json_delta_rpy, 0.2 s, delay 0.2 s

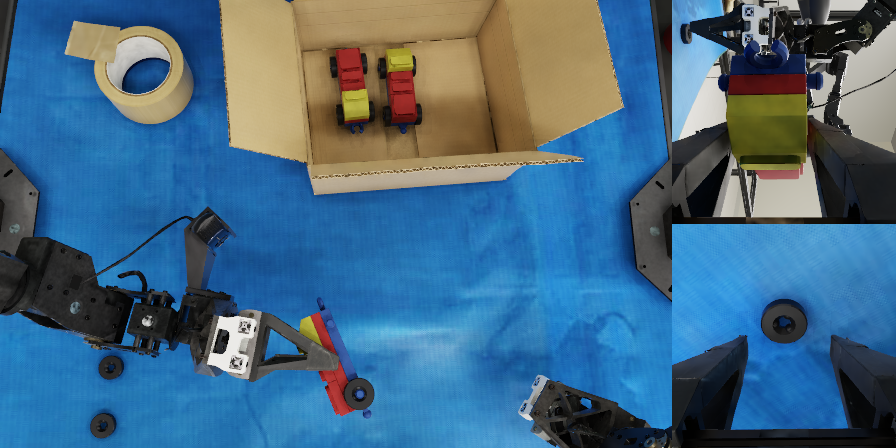R -222 -264 35, 1 -1 -100, 53 85 0, 42. L -148 16 146, -16 -99 -3, -2 -3 100, 31. Camera -135 11 681, 21 -2 -98, 1 -100 2

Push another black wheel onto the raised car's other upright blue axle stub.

{"right": {"position": {"x": -1.6, "y": 0.9, "z": -4.5}, "rotation": {"roll": -0.1, "pitch": 0.1, "yaw": 0.1}, "grip": 0.76}, "left": {"position": {"x": 0.4, "y": 0.2, "z": 0.0}, "grip": 0.27}}
